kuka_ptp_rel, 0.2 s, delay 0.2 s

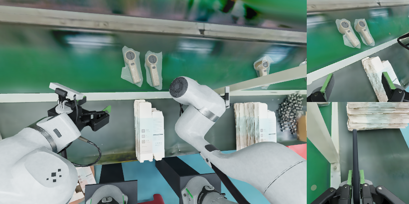R joints 20 16 0 -128 -44 109 139, 456 -230 130, -12 -74 -67, -99 5 12, 11. L joints 14 -23 6 -154 -57 133 75, 446 264 261, 45 -52 -72, -33 -85 41, 85. Camera 431 219 854, 4 -23 -97, 1 -97 23

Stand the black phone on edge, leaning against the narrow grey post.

R: PTP_REL {A1 -0.16, A2 1.04, A3 -0.88, A4 0.85, A5 -1.04, A6 0.63, A7 -0.36}
R: GRIP(0.0)
L: PTP_REL {A1 0.00, A2 0.00, A3 0.00, A4 0.00, A5 0.00, A6 0.05, A7 0.00}
L: GRIP(85.6)
